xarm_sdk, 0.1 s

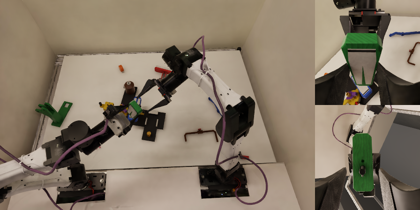R 207 12 323, -40 78 -49, -71 -60 -37, 55. L 164 54 341, 63 -77 1, -71 -59 -38, 44. Camera -169 -24 945, 51 -1 -86, -4 -100 -1
right.set_servo_cartesian([207.0, 11.7, 322.7, -142.9, 52.2, -19.1])
right.set_gripper_position(569)
left.set_servo_cartesian([163.8, 53.9, 341.3, -88.7, -67.7, -141.8])
left.set_gripper_position(453)

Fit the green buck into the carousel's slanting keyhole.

right.set_servo_cartesian([206.5, 10.0, 328.5, -141.7, 52.4, -18.1])
right.set_gripper_position(573)
left.set_gripper_position(284)
